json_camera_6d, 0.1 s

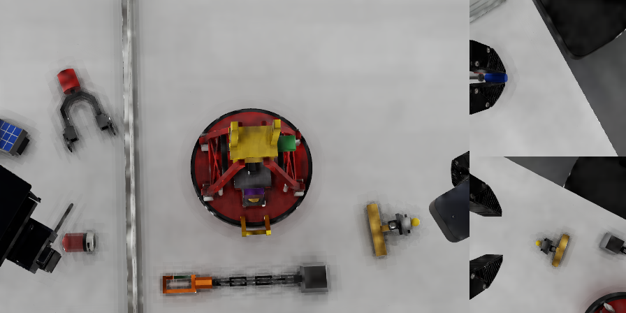R 306 55 948, -6 26 96, -50 -85 20, 51. L -265 135 1018, -2 30 95, -89 -45 12, 11. Camera 1071, 0 -25 -97
{"right": {"position": [0.306, 0.055, 0.948], "rotation": [-0.866, 0.466, -0.178, -0.496, -0.845, 0.199], "gripper": 0.051}, "left": {"position": [-0.265, 0.135, 1.018], "rotation": [-0.464, 0.843, -0.271, -0.886, -0.448, 0.122], "gripper": 0.011}}

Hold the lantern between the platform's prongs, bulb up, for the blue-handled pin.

{"right": {"position": [0.270, 0.070, 0.973], "rotation": [-0.963, 0.236, -0.132, -0.261, -0.936, 0.236], "gripper": 0.052}, "left": {"position": [-0.264, 0.135, 1.019], "rotation": [-0.464, 0.843, -0.273, -0.886, -0.448, 0.122], "gripper": 0.000}}
